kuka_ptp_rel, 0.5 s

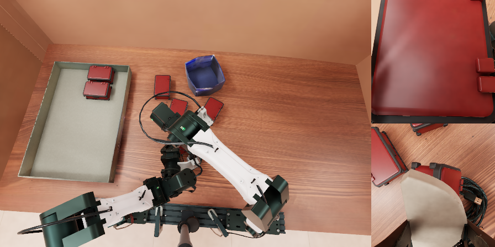R joints 52 108 103 -78 16 94, 277 16 186, 28 -9 -96, -68 -72 -13, 45. L joints -62 79 22 15 -55 40, 254 65 107, 92 1 -38, -37 -24 -90, 72. Camera 74 20 893, 33 1 -94, 7 -100 1

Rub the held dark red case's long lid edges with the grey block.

R: PTP_REL {A1 -10.19, A2 -0.27, A3 -0.64, A4 0.38, A5 -0.26, A6 0.01}
R: GRIP(0.0)
L: PTP_REL {A1 0.11, A2 -0.10, A3 -0.10, A4 -0.26, A5 0.41, A6 -5.70}
L: GRIP(30.4)
